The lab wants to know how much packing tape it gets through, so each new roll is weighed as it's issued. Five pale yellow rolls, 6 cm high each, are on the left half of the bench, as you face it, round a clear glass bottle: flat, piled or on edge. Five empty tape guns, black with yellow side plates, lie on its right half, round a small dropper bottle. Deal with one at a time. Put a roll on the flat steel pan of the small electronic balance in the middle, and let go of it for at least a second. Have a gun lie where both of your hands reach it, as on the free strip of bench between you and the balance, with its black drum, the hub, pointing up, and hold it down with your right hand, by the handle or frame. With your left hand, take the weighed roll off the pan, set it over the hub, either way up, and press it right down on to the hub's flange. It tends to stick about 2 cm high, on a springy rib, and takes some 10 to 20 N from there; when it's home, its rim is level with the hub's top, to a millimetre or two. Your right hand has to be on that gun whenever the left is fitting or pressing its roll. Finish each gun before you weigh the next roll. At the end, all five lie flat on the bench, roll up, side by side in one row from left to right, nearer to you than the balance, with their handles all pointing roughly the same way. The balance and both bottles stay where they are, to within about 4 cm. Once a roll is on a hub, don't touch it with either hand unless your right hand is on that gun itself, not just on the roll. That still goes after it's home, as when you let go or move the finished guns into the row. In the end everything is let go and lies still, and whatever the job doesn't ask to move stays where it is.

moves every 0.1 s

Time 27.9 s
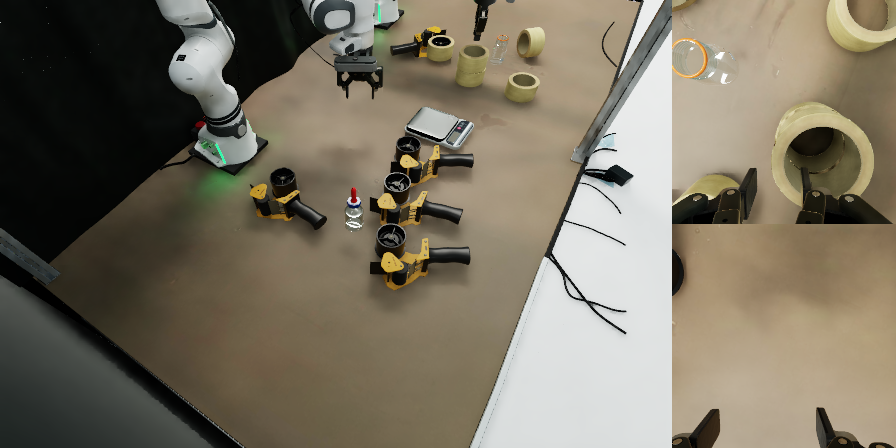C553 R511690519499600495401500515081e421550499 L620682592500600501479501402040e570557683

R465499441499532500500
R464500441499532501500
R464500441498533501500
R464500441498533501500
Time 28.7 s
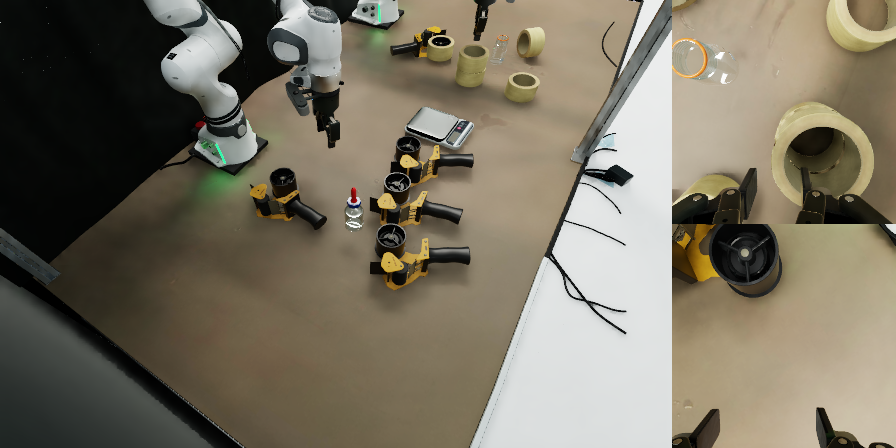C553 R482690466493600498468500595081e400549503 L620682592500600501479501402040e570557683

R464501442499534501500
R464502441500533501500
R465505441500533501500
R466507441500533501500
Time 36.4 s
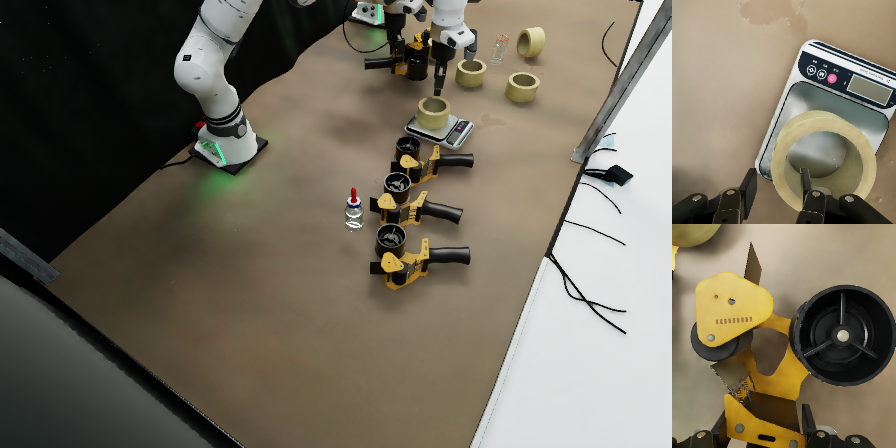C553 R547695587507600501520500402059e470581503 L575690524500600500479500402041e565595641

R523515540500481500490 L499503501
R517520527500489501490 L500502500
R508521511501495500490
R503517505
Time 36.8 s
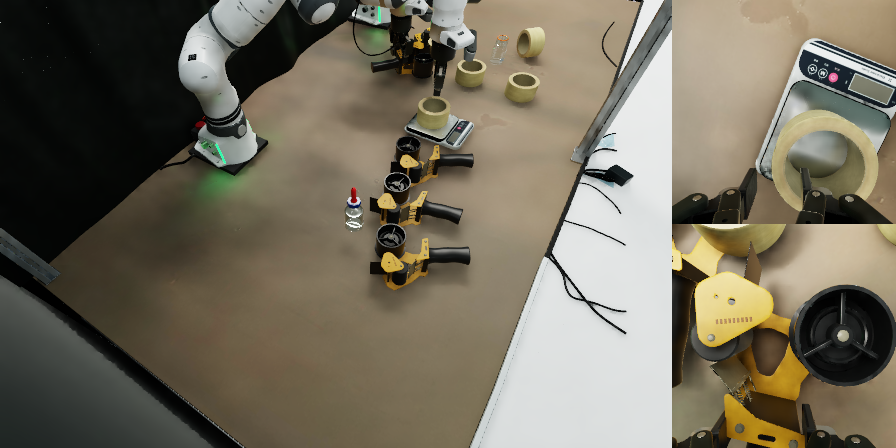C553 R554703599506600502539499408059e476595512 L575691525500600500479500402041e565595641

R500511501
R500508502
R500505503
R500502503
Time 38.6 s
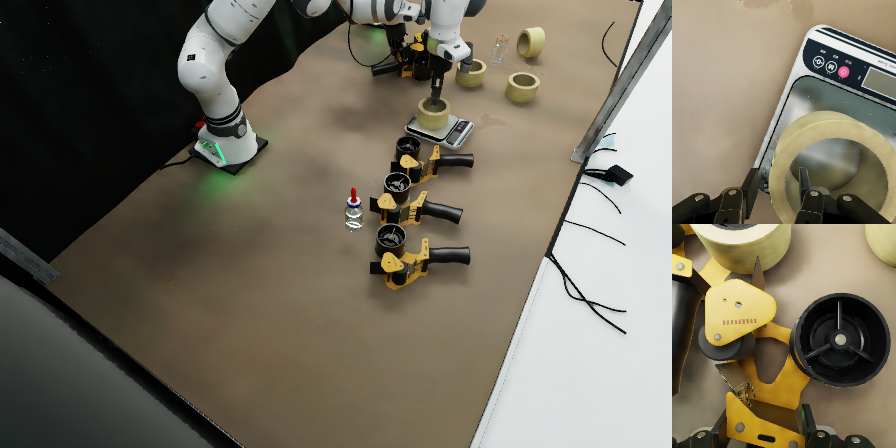C553 R555706600523597510540500408059e475590509 L574700525500600500479500402038e565598640

R500501500503500492490 L500499500500500500461
R500501500503500492490 L500499500500500500471
R501501500503500493490 L500500501500500500481
R501501500503501494490 L500500501500500500484
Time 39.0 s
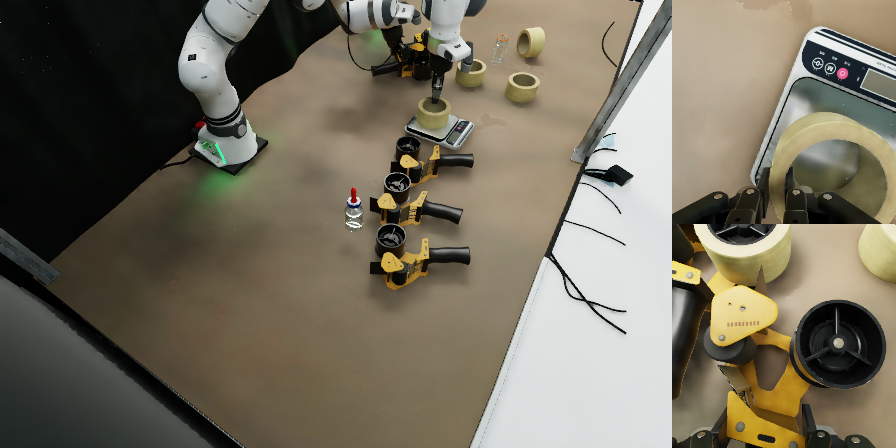C553 R556706600534593515540500408059e473587509 L574700525500600500479500402016e565597640

R502501501503501495490 L500489502500500500484
R502501501502500495490 L500479503500500500484
L501464512500501500490
L503457520500502501490
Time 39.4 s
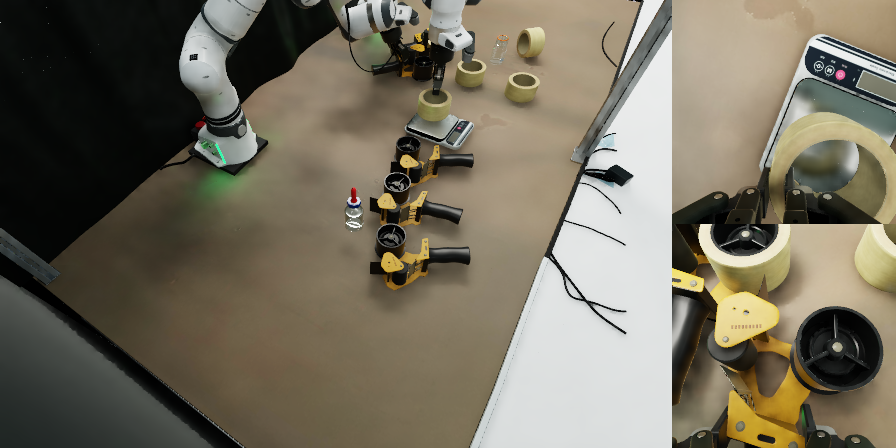C553 R557706601539591517540500408059e472586511 L575690528501600500478500402016e565591644

L507469541500505501490
L510484555500507501490
L510500564499507501490
L510501563499507500490
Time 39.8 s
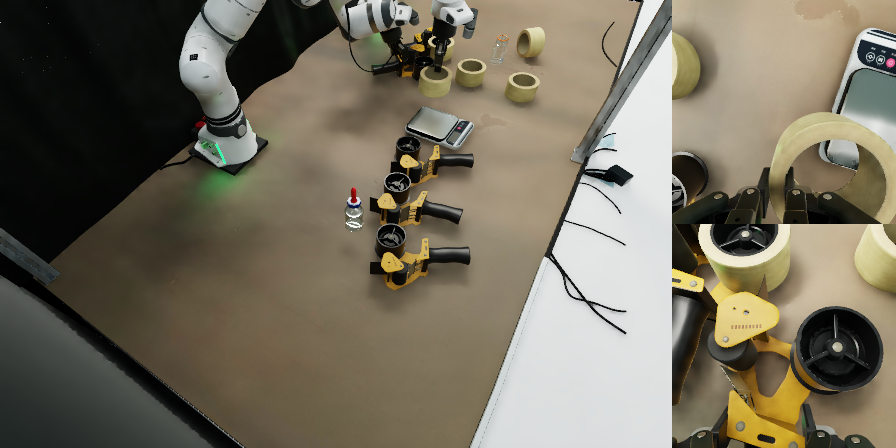C553 R557706601539591517540500408059e472586511 L579684550500600501468501405016e566571659

L510500563499508500490
L509500563499508501490
L509501562499507501490
L509501561499507500490
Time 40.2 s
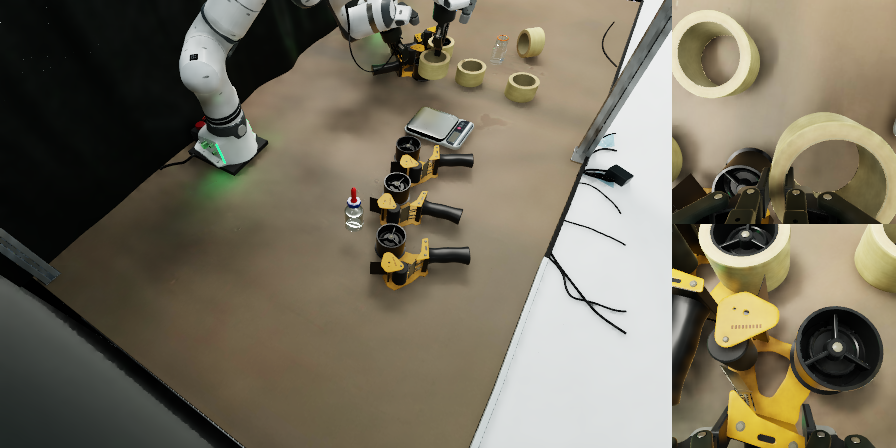C553 R557706601539591517540500408059e472586511 L583685574500600502459501409016e564559675

L502500554498505500490
L498500550498503500490
L495502542
L493503537
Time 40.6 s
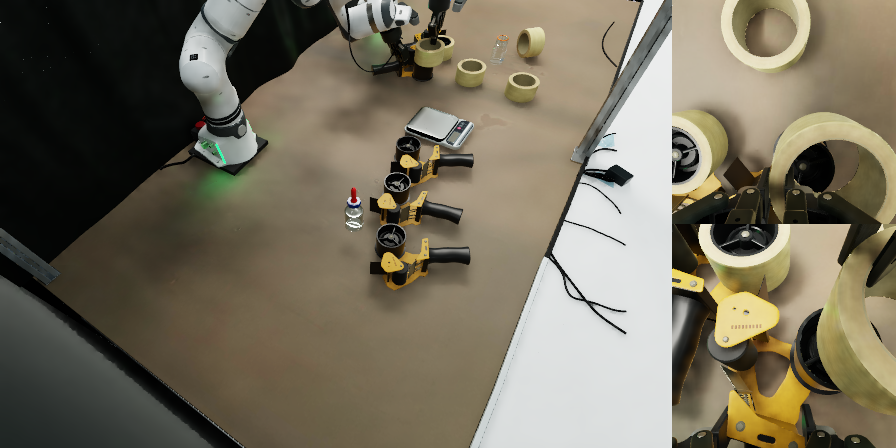C553 R557706601539591517540500408059e472586511 L583686597500600501454501411016e556552690

L493504524
L496504516
L499501504
hold
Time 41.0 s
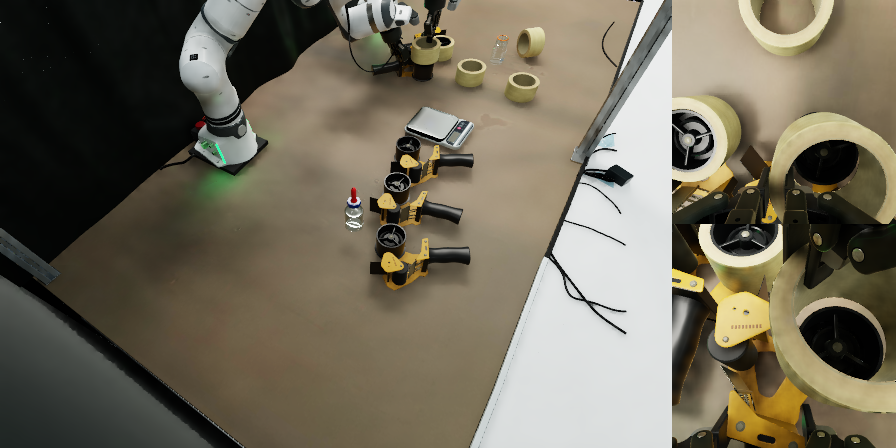C553 R557706601539591517540500408059e472586511 L581688603500600501454501411016e553550694

L501497498
L500498499
L500498499
hold
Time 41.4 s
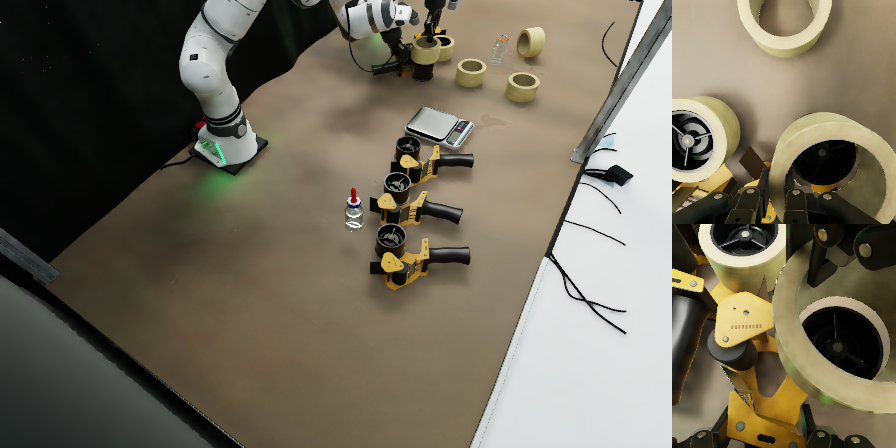C553 R557706601539591517540500408059e472586511 L581688603500600500454500411016e553550694

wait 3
L499505499
L499511498
L500515498
L501515498
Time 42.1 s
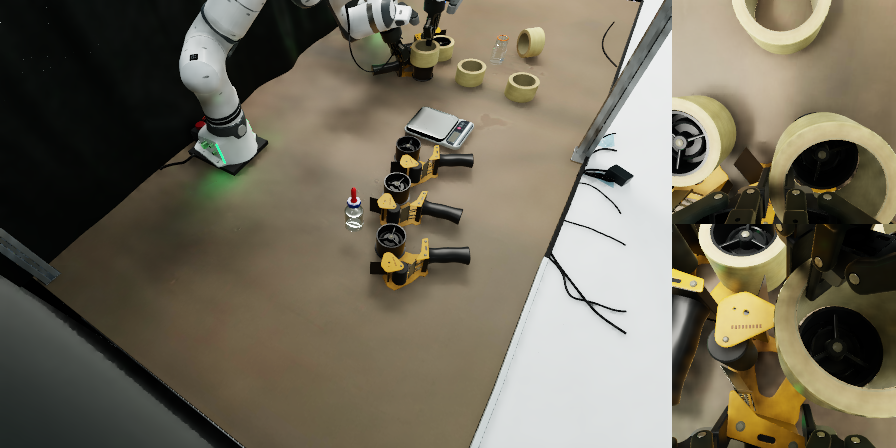C553 R557706601539591517540500408059e472586511 L581692603500600500454500411016e555551692

L502514499
L501516499
L501517499
L500516500
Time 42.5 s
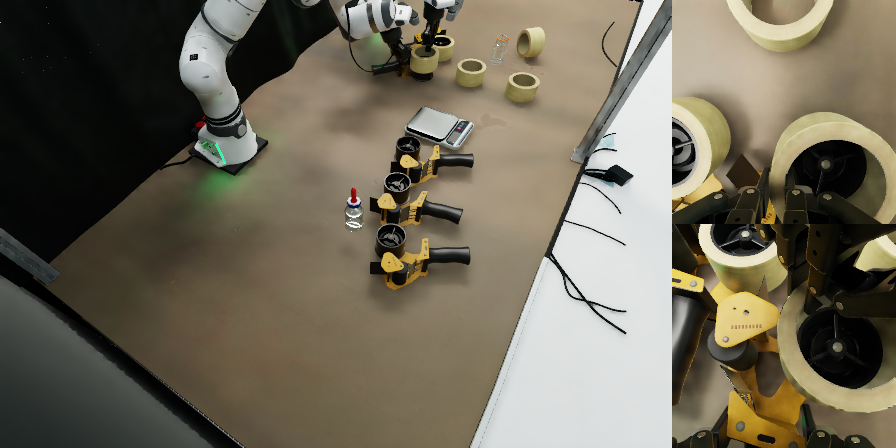C553 R557706601539591517540500408059e472586511 L581697603500600500454500411016e558552688

L501508500500500500518
L500503500500500500518
L500501500500500500518
L500502500500500500510
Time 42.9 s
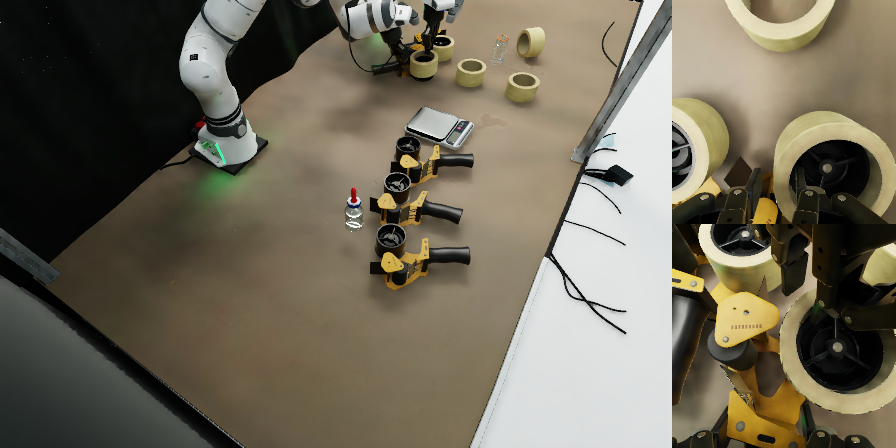C553 R557706601539591517540500408059e472586511 L581698603500600500454500411033e558553687

L499492500
L499482499
L493484489503500505540
L487494480506500509540
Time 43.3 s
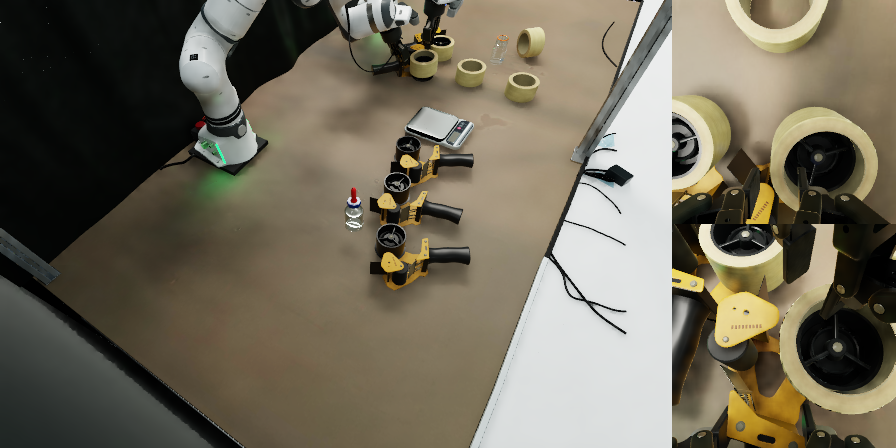C553 R557706601539591517540500408059e472586511 L580693601498600501455500411036e556552690

L486509473506500511540
L489512475505500509533
L494513488502500505524
L498514497501500501515
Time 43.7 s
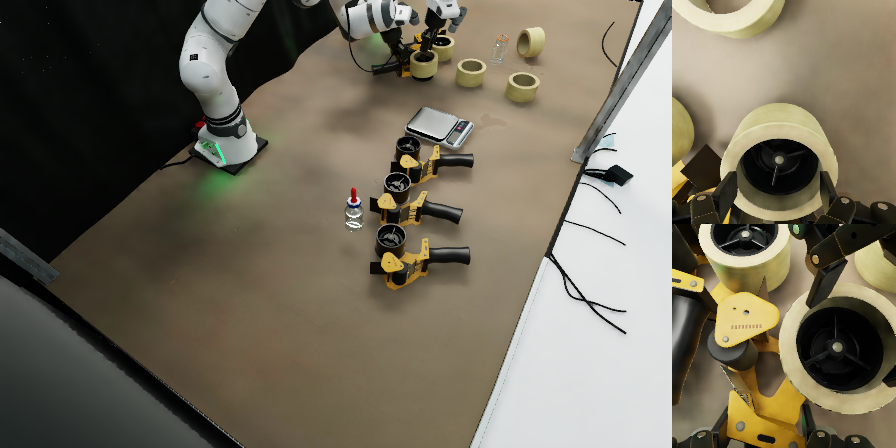C553 R557706601539591517540500408059e472586511 L575697592485599508454500411075e564557679

L500516502500500500506
L501515500
L501513498
L501512499
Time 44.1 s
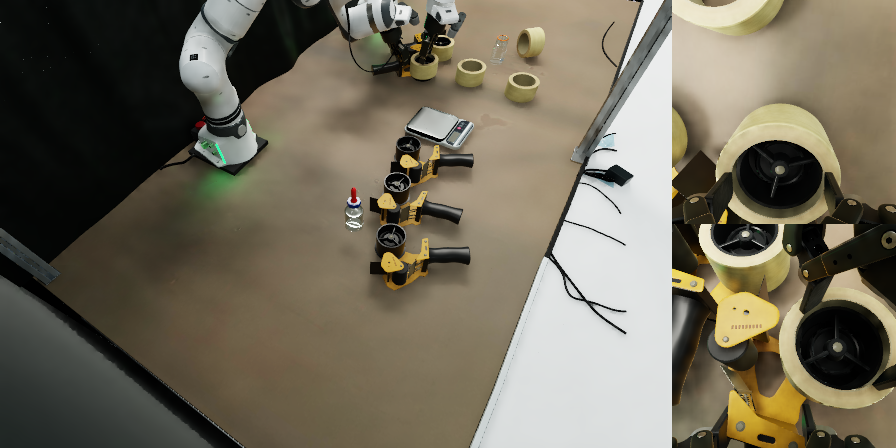C553 R557706601539591517540500408059e472586511 L575702593485599507454500411078e566559677

L500511500
L501510501
L501507501
L501505501
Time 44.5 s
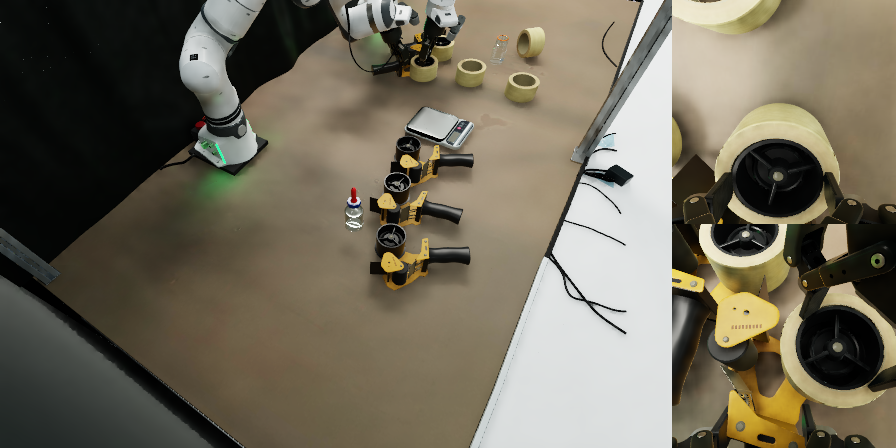C553 R557706601539591517540500408059e472586511 L575704593485599507454500411078e566560675

L501504501
L501504501
L501504501
L500504501
L500504501
L500504501
L500504501
L500504501
L500504501
L500504501
L500504501
L503493499
L505482498
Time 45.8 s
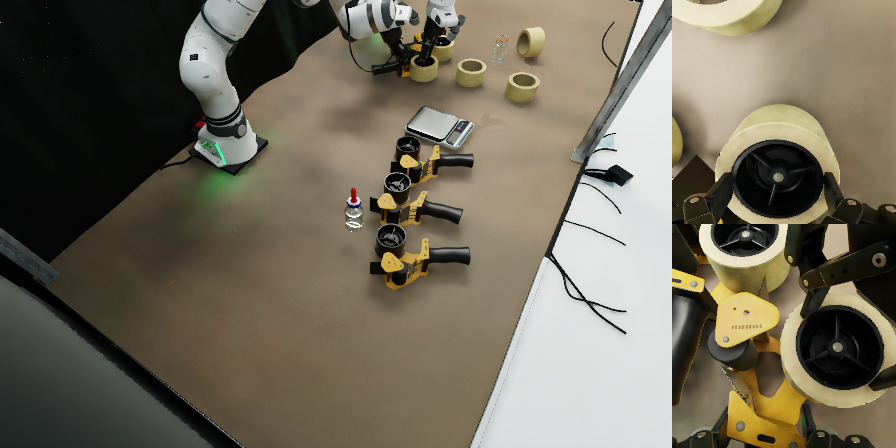C553 R557706601539590517540500408059e472586511 L575704592486599507454500411078e566560675

L517469492500500499500
L525462488499500498500
R499501500500500500517 L544473487498498496462
R499501500500500500517 L557486490498496495462
